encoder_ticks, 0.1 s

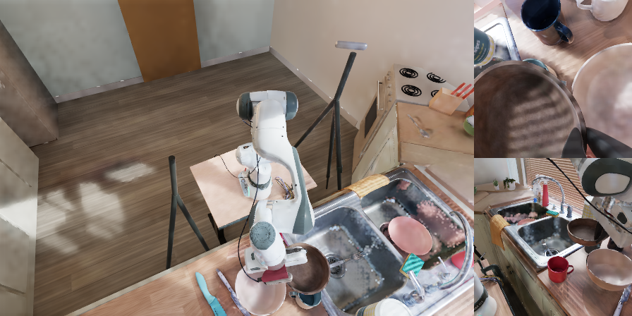R joints -16 -6 -12 -124 15 118 30, 476 -197 166, 10 25 -96, -34 -90 -27, 9. Camera 650 -459 1124, -57 29 -77, 45 90 0
1862,1977,1912,633,2224,3386,2386,9

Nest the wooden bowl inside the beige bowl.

1833,2043,1875,725,2215,3330,2300,0
